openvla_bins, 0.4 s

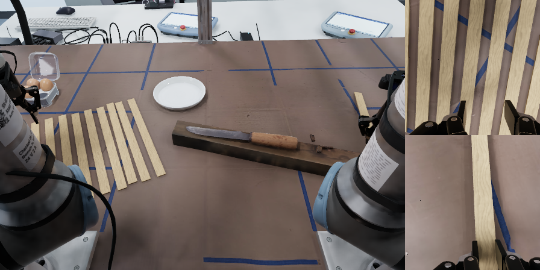R 460 13 741, 11 47 88, 96 18 -22, 23. L -482 -33 753, 3 70 71, -86 38 -34, 45. Camera 601, -3 -70 -71

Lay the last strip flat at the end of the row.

122 111 110 129 124 124 0 194 108 135 127 118 118 134
